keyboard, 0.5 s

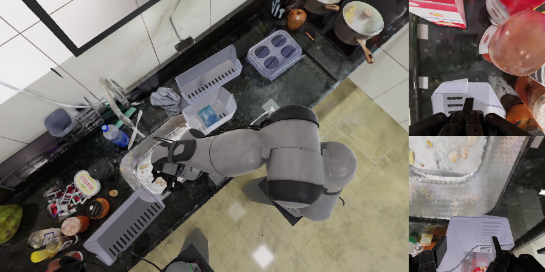R -197 1047 22, -49 71 -51, 74 3 -67, 65. L -464 986 -266, 1 99 14, -72 -9 69, 0. Camera 1122, 0 97 23, 100 0 0

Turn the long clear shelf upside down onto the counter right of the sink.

R> a12 f30 s15 L> a6 f57 s1
